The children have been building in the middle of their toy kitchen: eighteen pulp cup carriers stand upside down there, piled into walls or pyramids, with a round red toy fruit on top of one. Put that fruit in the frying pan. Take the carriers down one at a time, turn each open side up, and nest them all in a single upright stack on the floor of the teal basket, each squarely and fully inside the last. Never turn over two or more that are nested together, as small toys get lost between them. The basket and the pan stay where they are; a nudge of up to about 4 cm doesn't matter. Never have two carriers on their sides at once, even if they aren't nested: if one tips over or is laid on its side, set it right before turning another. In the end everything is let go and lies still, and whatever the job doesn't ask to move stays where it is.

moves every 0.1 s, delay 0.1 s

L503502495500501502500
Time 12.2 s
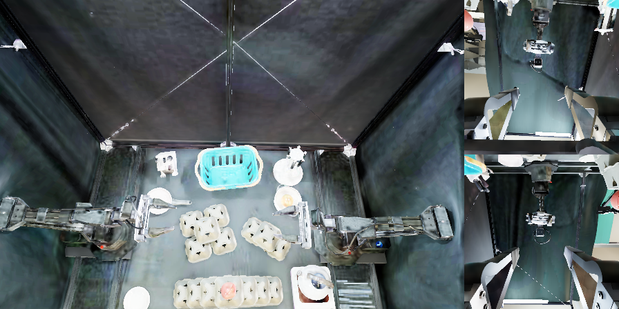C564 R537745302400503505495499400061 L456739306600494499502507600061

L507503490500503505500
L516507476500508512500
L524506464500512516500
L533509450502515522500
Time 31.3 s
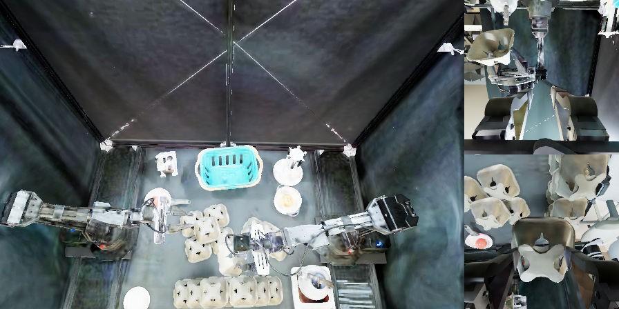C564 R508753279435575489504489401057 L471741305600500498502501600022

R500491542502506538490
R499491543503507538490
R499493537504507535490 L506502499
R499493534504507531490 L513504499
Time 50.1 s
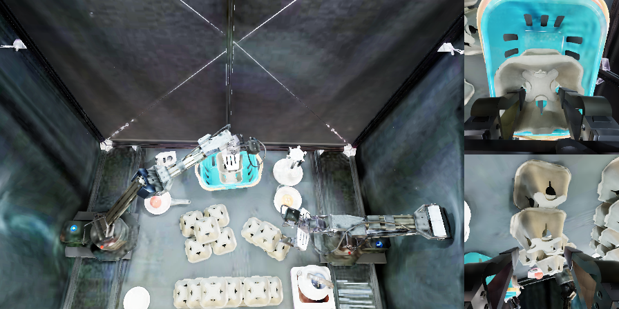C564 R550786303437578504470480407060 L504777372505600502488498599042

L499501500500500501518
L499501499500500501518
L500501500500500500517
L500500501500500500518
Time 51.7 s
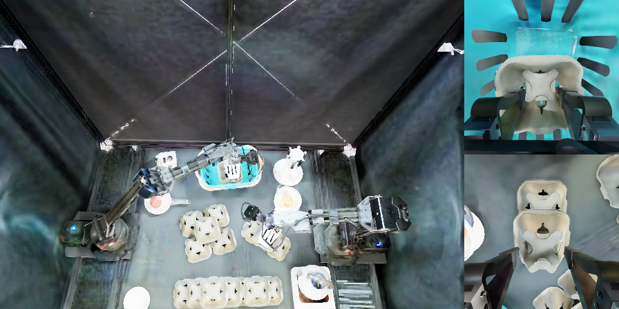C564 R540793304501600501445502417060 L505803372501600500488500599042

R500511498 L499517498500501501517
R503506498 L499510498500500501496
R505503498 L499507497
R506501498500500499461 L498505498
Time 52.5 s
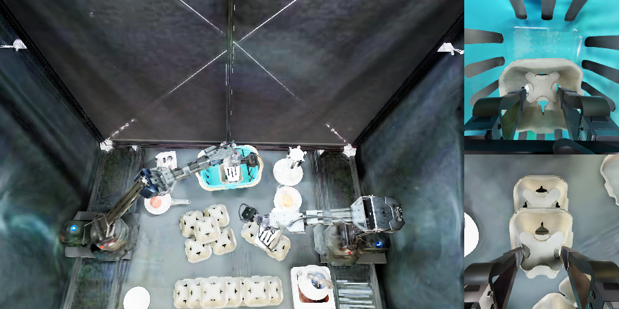C564 R539797304502600501444502417051 L504807372500600500488500599040

R502487499 L501458499501500498482
R497470500500497505490 L502434497504500493490
R489454500501495511490 L502416495506500487500
R480444501502491522490 L500413485510500479500
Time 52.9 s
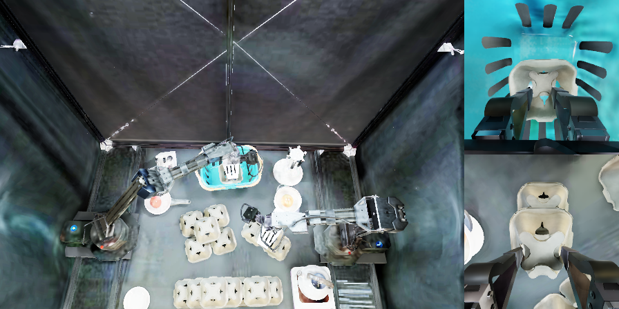C564 R541792303502600501445502416051 L503795371502600501489500599022

R475441501503488530490 L495421477512500475500
R471447502505486537490 L492435465513501470500
R470454502506486539490 L489447458513501467500
R471464502507487539490 L487461453511501465500
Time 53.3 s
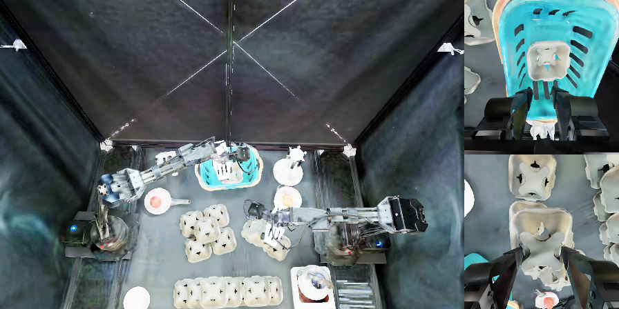C564 R533774303467594503460489409051 L501770362532594514487490599022

R471468502508489539490 L486470450510502465500
R472472502510491539490 L486478447508503465500
R472474502510492539490 L486483445506505465500
R472476502511493540490 L487488443503507465500
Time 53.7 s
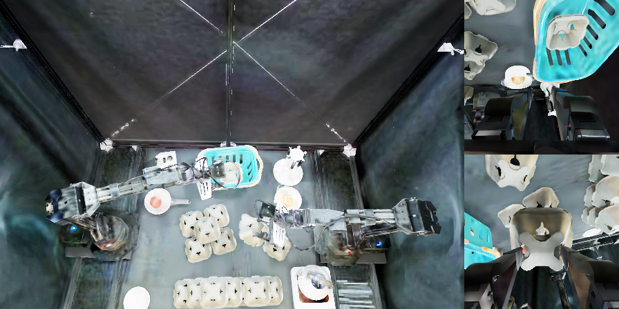C564 R523764304428569505479485403051 L496759345568570522483485597022

R473478502511494540490 L487491443501508465500
R476480502511496537490 L489495441499510466500
R478484500510496533490 L491497439497511467500
R482488500509498527490 L495500441495512469500
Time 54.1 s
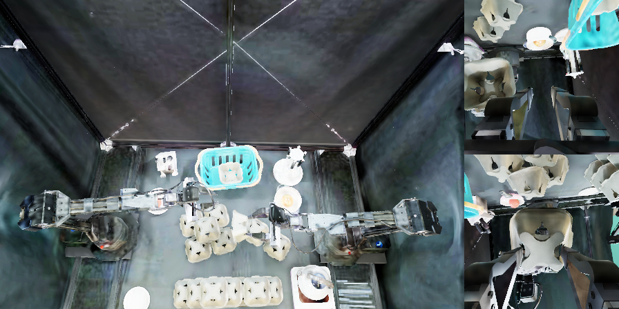C564 R514757304405530506491491401051 L490754324593535514488491599022

R486490501507499523490 L499501443494513472500
R490494502505500516490 L514504456495511480500
R493496501503500510490 L527508466496508487500
R496498501502500505490 L536510481498504494500
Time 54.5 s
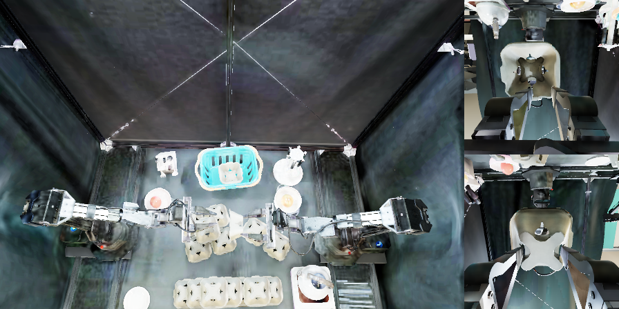C564 R510754304400505505495498400051 L491753306600504500500499600022

R497499501 L542504492499502497500
R498500501 L538504498
R498500502 L533504500
R499500502 L523504501
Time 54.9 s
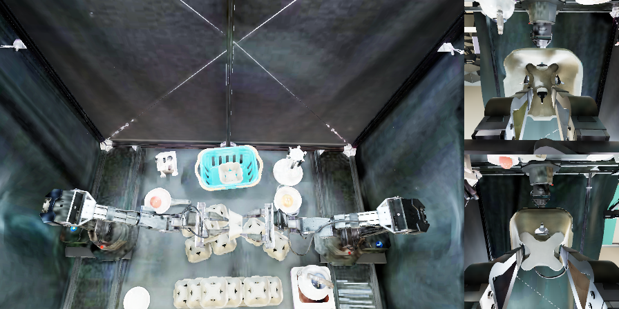C564 R509754304400502505495498400051 L503753302600499496504501600022

R499500502 L517504502
R499500502 L510504502
L507504503
L505504502
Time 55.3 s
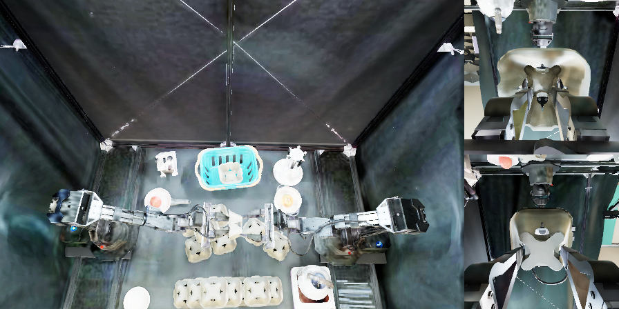C564 R509754304400502504495498400051 L507753302600499496504501600022

L504504503
L504504503
R499499501 L504504503
R499499501 L503503502
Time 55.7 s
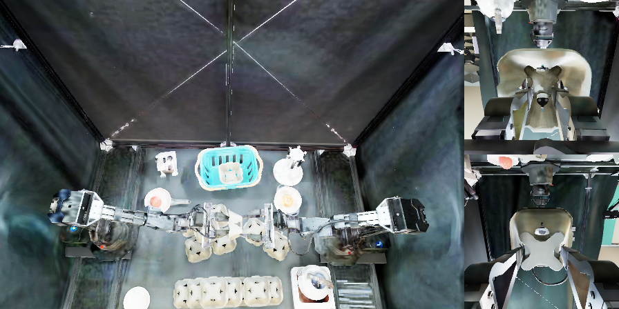C564 R509754304400502504495499400051 L507754302600500496504501600022

R499499501 L502502503
R500498500 L501501503
L501500502
hold
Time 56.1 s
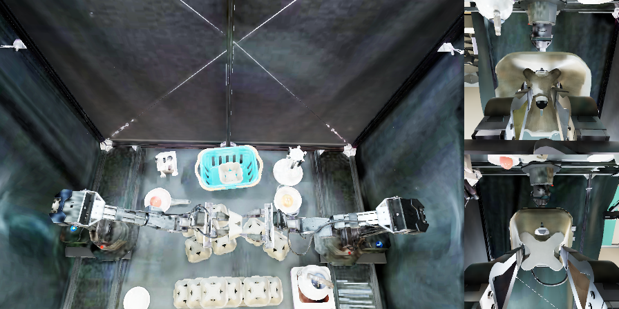C564 R509754304400502505495499400051 L508755303600500497503501600022

hold
hold
L500500500500500500538
L500500500500500500538
L500500500500500500526
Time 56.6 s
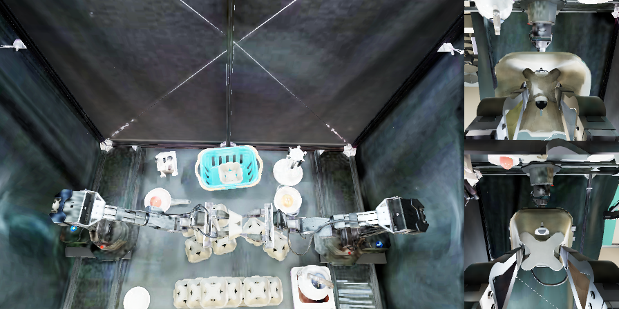C564 R509754304400502505495499400051 L508755303600500497503501600034

L499499500500500500526
L499499500500500500526
R500499500500500500514 L500500500500500500526
R500499500500500500511 L500500500500500500526
R506500499500500500510 L494500503500499501526
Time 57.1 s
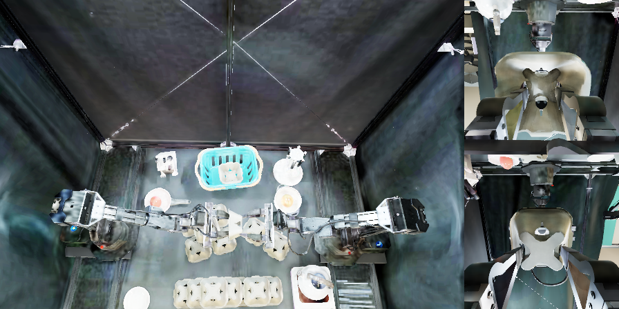C564 R509754304400502505495499400055 L508754303600500497503501600034

R511501499 L488500506500498502526
R524509491499498495500 L480499521502495508526
R535517483497495490500 L475500534505492514526
R540528468495491483500 L477502551506489523526
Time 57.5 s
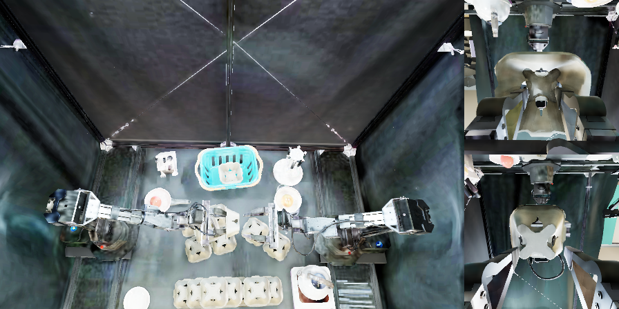C564 R514753303400503504496498400060 L505754306600505500500500600034

R541536458494488477500 L481504559506487530526
R537543449495485473500 L489502564505488533526
R534546447495484471500 L494500562502489534526
R529547446497484469500 L497503562500490536525
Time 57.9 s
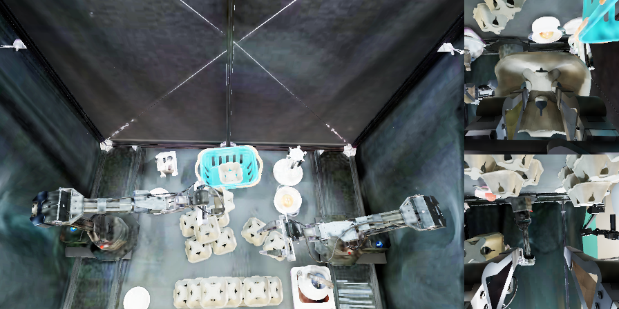C564 R527762288404527489509491401060 L500755326591539515488491599034

R526545447499485469500 L499507563500491538525
R521539450501486472500 L501511561496494538525
R517536454502488475500 L502514559494495538525
R513529463502491480500 L502517555491496537525
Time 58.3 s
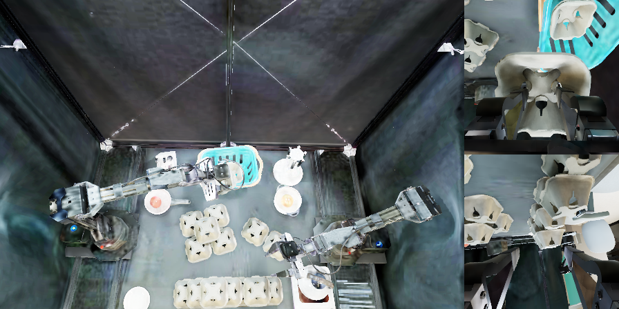C564 R535777270422557473522484404060 L501758348563575521484486598035

R510524470503494483500 L503520552489497537525
R507517480502496488500 L502524544488499533525
R504512486502497492500 L501527537487500530525
R502507493501498496500 L500527525490500522525
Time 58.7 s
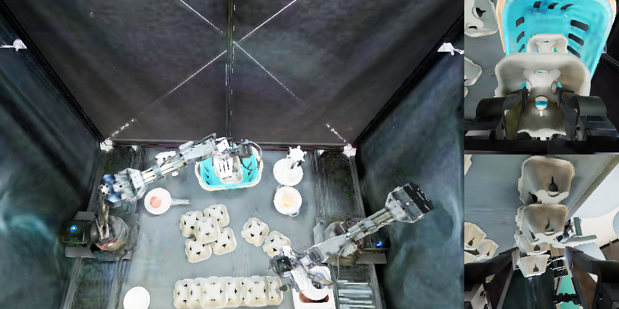C564 R539784261436570469525481405060 L504767366524596511486492599035

R501505496 L500526515492500515525
R500503498 L500518506496501508525
R500502499 L500511502498501504525
R500502499 L500502500499501501525
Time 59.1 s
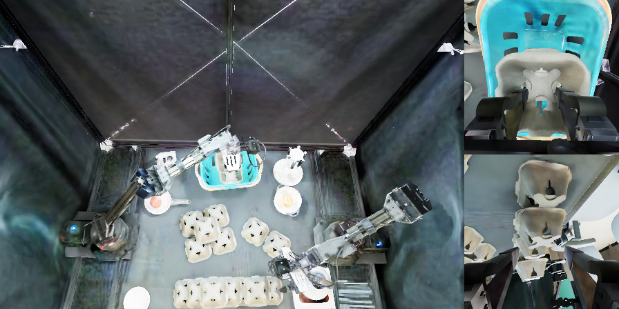C564 R539785260438572469526481405060 L504778372505600502486498599035

R500503499 L500496500500501500525
L500494499500501500525
L499492500500501499525
L499493500500501499525
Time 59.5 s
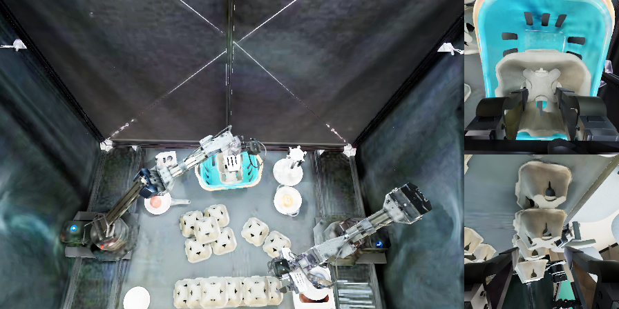C564 R539785259438572469526481405060 L505779372504600502487499599035

L500493499501501499525
L499493499501500499525
L500493499501500499525
L499493499500500499525
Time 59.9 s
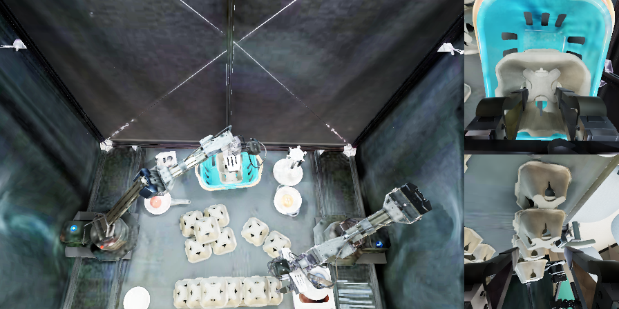C564 R539785259438572469526481405060 L505779372504600502487499599035

L499494499500500499525
L499495499500500499525
L500497499500500500525
L500500500500500500525
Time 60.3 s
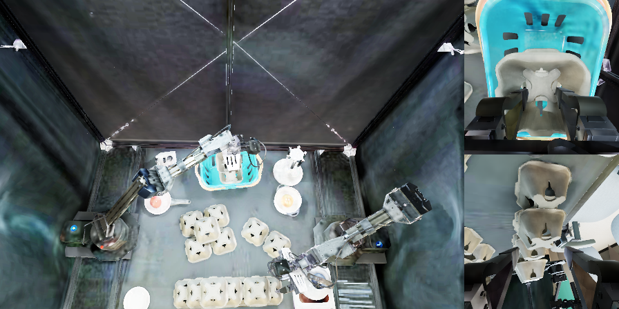C564 R539785259438572469526481405060 L504777372505600502487499599035

L500501500500500500525
L501502500500500500525
L500502500500500501525
L500501500500500500525
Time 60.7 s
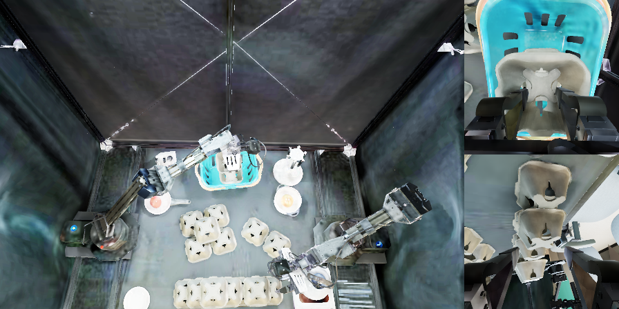C564 R539785259438572469526481405060 L504777372505600502487499599035

L500502500500500500525
L501501500500500500525
L499501501500500500525
L500501499500500500525
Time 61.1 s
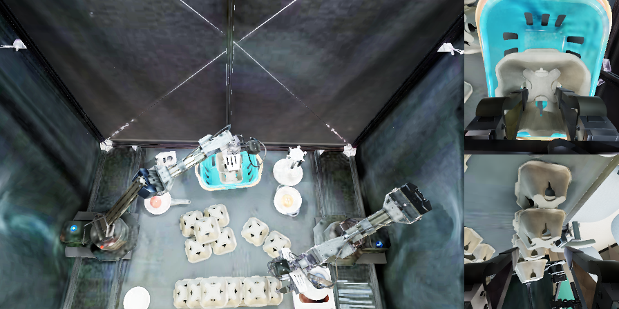C564 R539785259438572469526481405060 L504778372505600502487499599035

L500500500500500500525
L500499500500500500525
L500498499500500500525
L501499500500500500525
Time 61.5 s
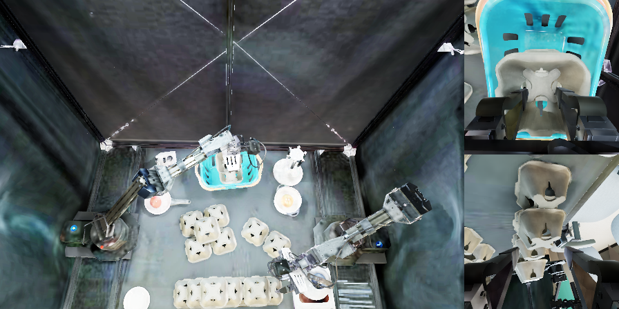C564 R539785259438572469526481405060 L504778372504600502487499599035

L500499500500500500525
L501500500500500500525
L501501500500500500525
L500501501500500500525
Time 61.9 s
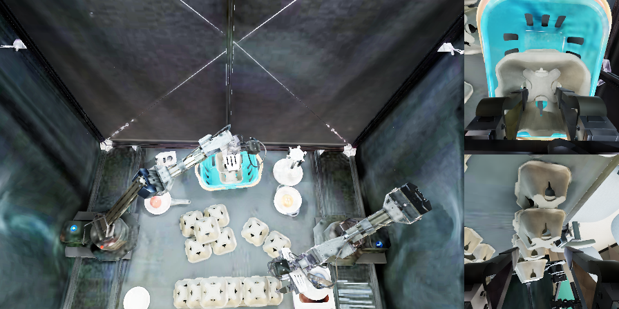C564 R539785259438572469526481405060 L504777372505600502487499599035

L500502501500500500525
L500502500500500500525
R498500499502501497500 L500507500499500501525
R497501498503501493500 L499512499499500503525
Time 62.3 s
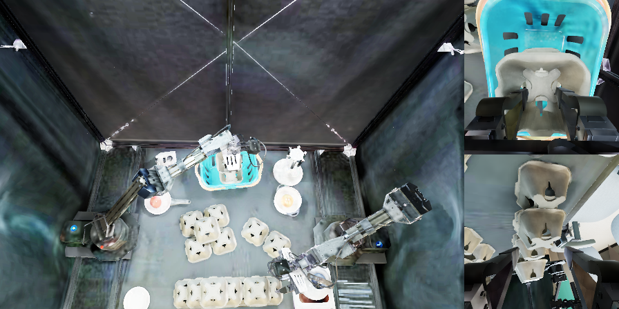C564 R539785259439573469526481405060 L505777372505600502487498599035

R492500495506502485500 L499527499498500504525
R488501493509504479500 L499541500498500504525
R483501491512506472500 L499552500498500504525
R482501490514506468500 L498556499498500503525
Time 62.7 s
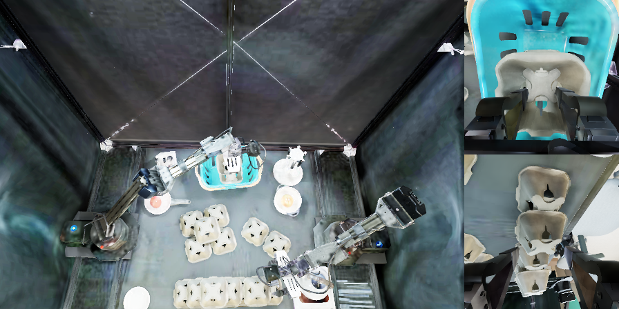C564 R536786257453585477519485403060 L505785372503600501487499599035

R482502490515506469500 L497551499499500502525
R483503491514507470500 L497547499499500502525
R486509492512506476500 L498537499499500502525
R489514494510505481500 L497532498499501502525
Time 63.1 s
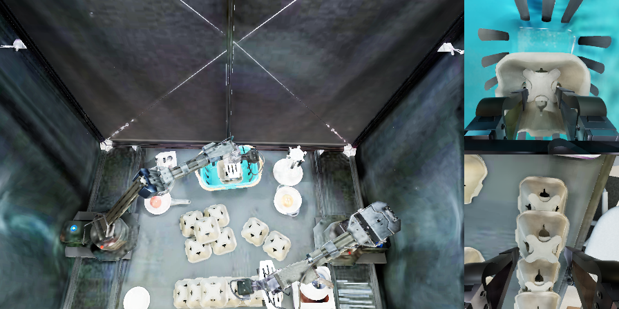C564 R530789254488599495508496400060 L505800372502600500487500599035

R493517496506503489500 L497525498499501502525
R497518498503501495500 L497519498499501502525
R499512499 L497514498499500502496
R500508500 L497510498
